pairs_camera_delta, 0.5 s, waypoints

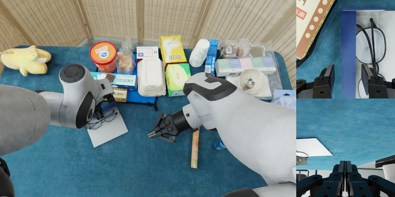R 19 141 759, -82 45 36, 33 87 -36, 1. L -211 51 836, -1 37 93, 44 84 -33, 34. Camera 840, 2 -37 -93

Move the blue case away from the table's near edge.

R: position x=-6 y=+4 z=+19 rotation rx=+0.3 ry=-0.8 rz=+0.8 grip=-1 | L: position x=+0 y=+0 z=-1 rotation rx=-0.1 ry=-0.2 rz=+0.5 grip=+1
